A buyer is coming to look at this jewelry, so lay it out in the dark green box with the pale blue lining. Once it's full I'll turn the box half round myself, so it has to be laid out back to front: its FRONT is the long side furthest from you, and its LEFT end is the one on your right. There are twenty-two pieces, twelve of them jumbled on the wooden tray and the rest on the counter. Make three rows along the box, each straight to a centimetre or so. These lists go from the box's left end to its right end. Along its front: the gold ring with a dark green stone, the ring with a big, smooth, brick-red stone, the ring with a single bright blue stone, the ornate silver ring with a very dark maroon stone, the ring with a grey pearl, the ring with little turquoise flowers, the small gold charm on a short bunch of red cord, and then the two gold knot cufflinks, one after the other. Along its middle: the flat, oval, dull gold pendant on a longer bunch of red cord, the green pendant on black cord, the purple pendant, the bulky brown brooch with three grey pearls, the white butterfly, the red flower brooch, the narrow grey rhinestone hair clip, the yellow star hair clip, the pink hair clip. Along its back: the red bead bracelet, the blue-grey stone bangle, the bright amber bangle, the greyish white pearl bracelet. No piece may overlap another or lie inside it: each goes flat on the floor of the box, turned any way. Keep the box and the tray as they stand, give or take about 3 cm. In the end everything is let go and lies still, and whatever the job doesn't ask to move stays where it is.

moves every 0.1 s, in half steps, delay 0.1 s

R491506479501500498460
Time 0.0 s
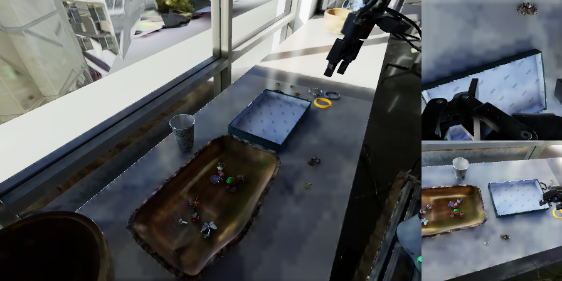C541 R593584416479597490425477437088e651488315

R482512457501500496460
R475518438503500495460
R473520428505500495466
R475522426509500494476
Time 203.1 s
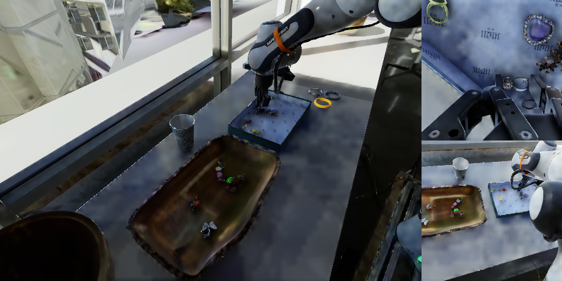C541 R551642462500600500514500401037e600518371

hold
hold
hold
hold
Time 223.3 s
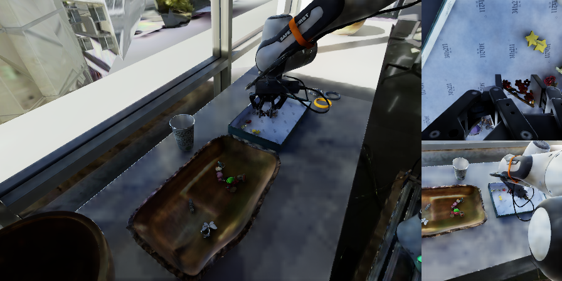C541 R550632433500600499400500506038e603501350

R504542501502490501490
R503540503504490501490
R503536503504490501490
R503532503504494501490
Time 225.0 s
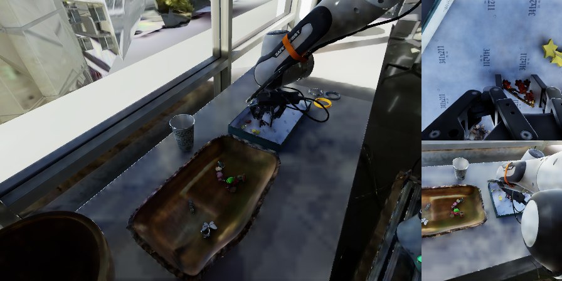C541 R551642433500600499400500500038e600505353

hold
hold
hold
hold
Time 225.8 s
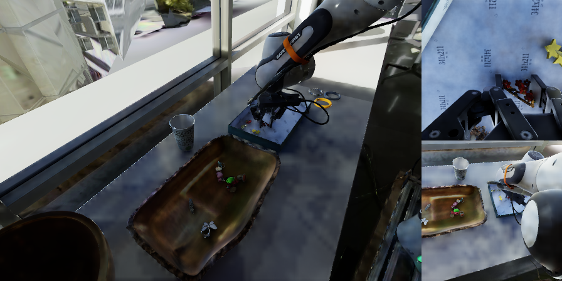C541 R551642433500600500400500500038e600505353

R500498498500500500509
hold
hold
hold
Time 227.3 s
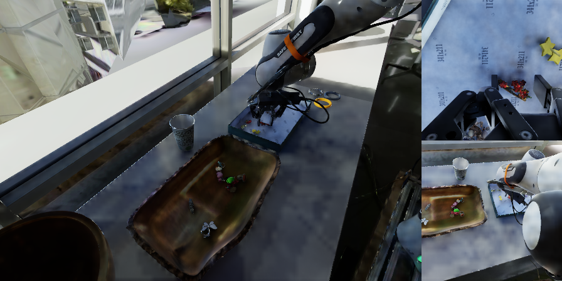C541 R550639433498600501400498500046e601503352

R489430461497488495500
R482444449498478492500
R478460439498470492516
R473470436498464492516
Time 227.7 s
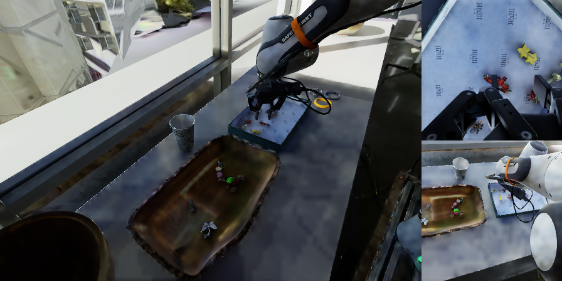C541 R545629427497600500400497492049e606499347

R473478436498462492513
R471480437501460494500
R472482439501460494500
R472482439501460494500
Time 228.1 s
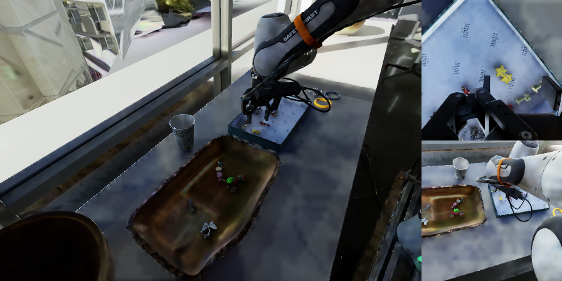C541 R539626419497600500403497476063e607497343

R470484439501460494500
R470484439501460494500
R470486439500458492500
R470486441502458491500
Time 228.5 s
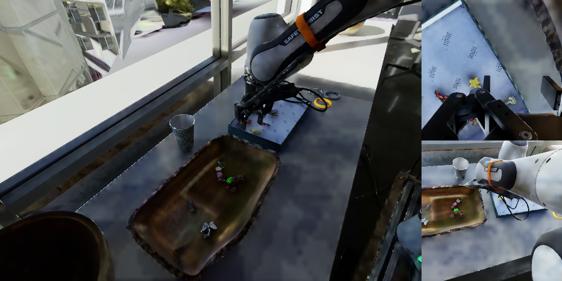C541 R532624409497600499409497458063e608496340

R470488441503460493500
R469490444503460493500
R470490443503460493500
R469492444503460493500
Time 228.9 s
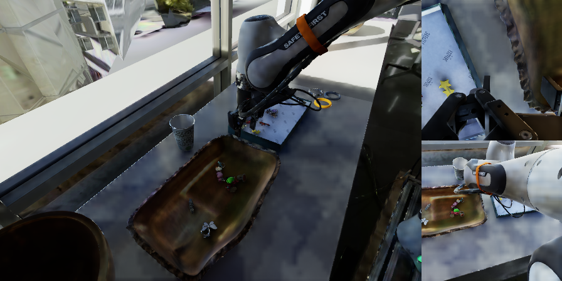C541 R525623399497600499419497441063e607495338

R469492444503460493500
R467492444503460493500
R467494446503460493500
R465494446503460493500
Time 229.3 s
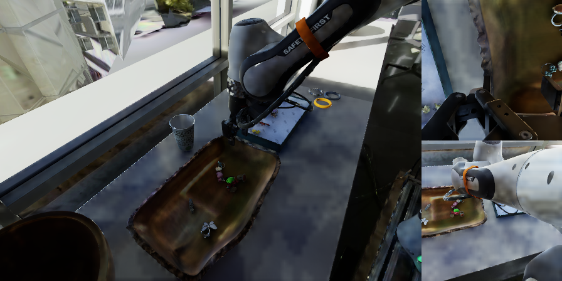C541 R517622387497600499434497425063e606495336

R464494449503460493500
R462494449503460493500
R458494452504460493500
R456494453504460493500
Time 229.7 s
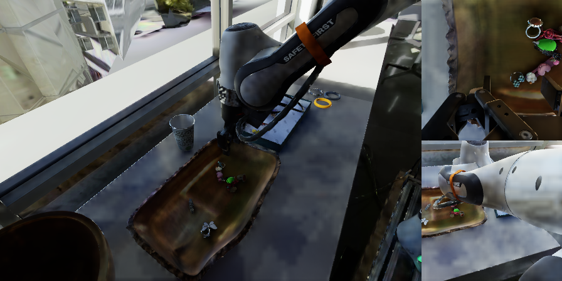C541 R512622378496600498448497415063e606495334

R452498454504460491500
R450500454504460491500
R447504457504460493500
R445508457504460493500
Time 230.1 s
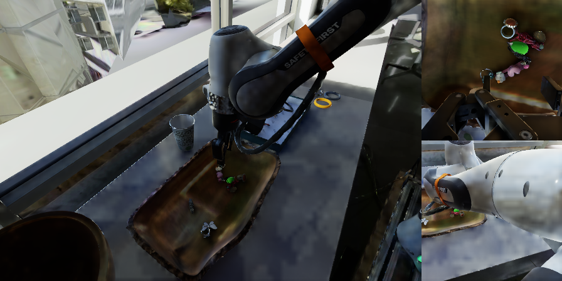C541 R506621368497600498465497406063e604495332

R445512457504460493500
R445514457504460493500
R443514458504460493500
R443514458504460493500
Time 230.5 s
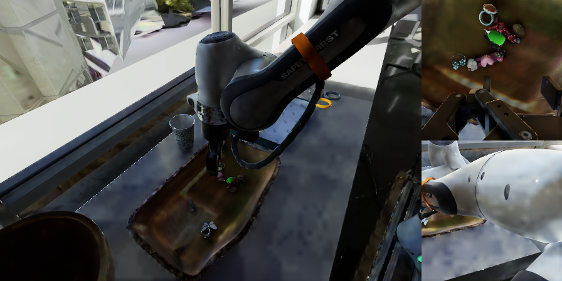C541 R500621358497600498484498401063e601496331

R441514456504460493500
R441516456504460493500
R453514476504470493500
R456516479504474493500
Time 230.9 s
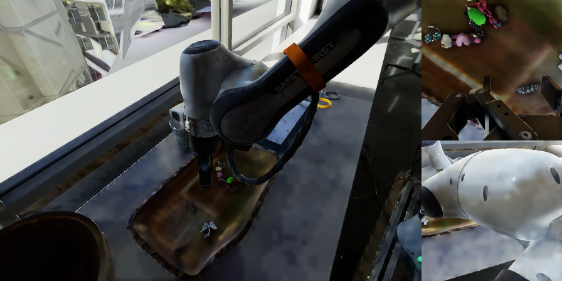C541 R492622348497600498505498400063e597498330

R460516485504474493500
R460516485504476493500
R467514491504482493500
R470516495504484493500
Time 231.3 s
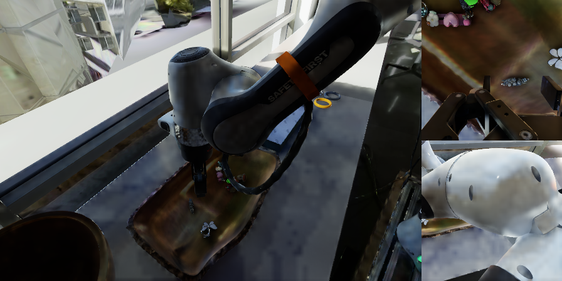C541 R489623344497600498514498401063e594500329

R473516498505484495500
R473516498505486495500
R473516498505486495500
R473516498505488495500
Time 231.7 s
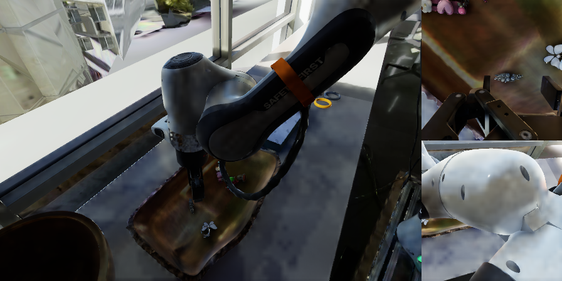C541 R486624341498600498521499402063e592501329

R473516500505488495500
R473516500505488495500
R476514503505490495500
R479510509503494495500
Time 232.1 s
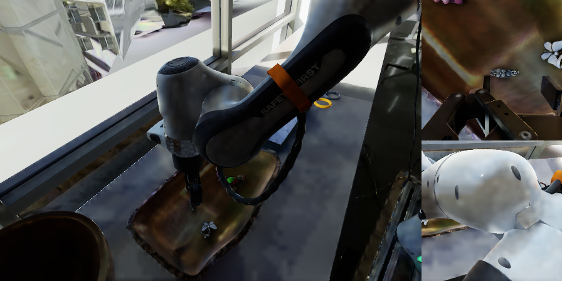C541 R485625339498600498525499403063e591502329

R484508512503496495500
R487508513505496495500
R487508513505498495500
R487508513505498495500
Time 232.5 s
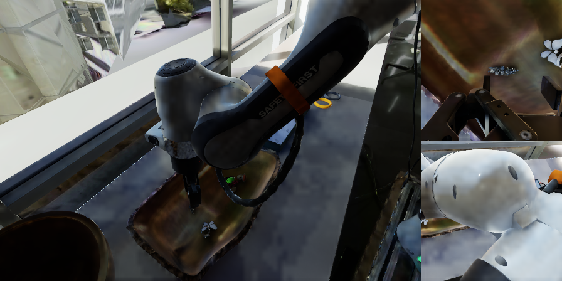C541 R484625338498600498527499404063e590503329

R486508511
R490506509
R493504506
hold
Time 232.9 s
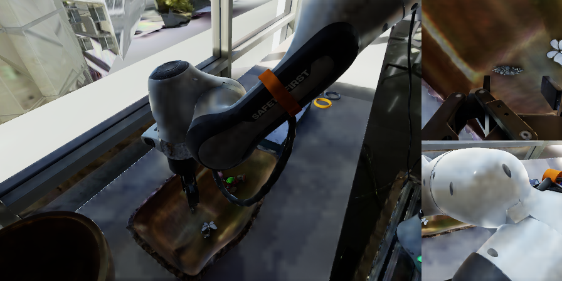C541 R483627340500600500529500404063e588504329

hold
R504496499
R504496499
R504496499
